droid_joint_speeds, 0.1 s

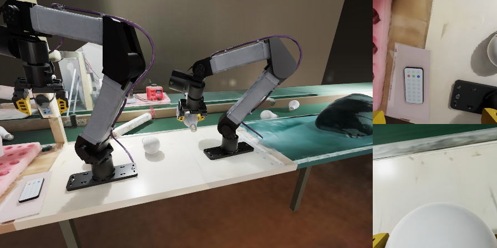R joints 56 55 38 -59 26 64, 157 -124 101, 49 -6 -87, -19 -98 -4, 66. L joints 60 59 70 -90 4 50, 88 362 210, 15 14 -98, 18 -98 -11, 63. Camera -526 150 366, 87 -33 -37, -35 -94 0

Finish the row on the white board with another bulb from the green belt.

[0.16, 0.32, -0.43, 0.62, 0.05, 0.24, 0.35, 0.00, 0.00, 0.00, 0.00, 0.00, 0.00, 0.31]
